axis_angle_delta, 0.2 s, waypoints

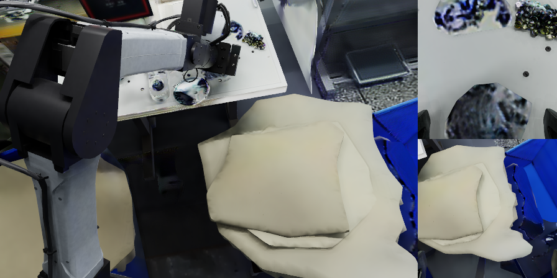R 278 -270 322, 48 2 -88, 2 -100 -1, 98. L 555 133 43, 66 -9 -74, -13 -99 0, 91. Camera 58 -3 568, 45 18 -88, 20 -98 -10

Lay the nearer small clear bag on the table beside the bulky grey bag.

right position: 0.0 0.0 0.0
left position: -0.3 0.1 -0.5; rotation: -0.09 0.64 -0.77 0.5; gripper: 9.2
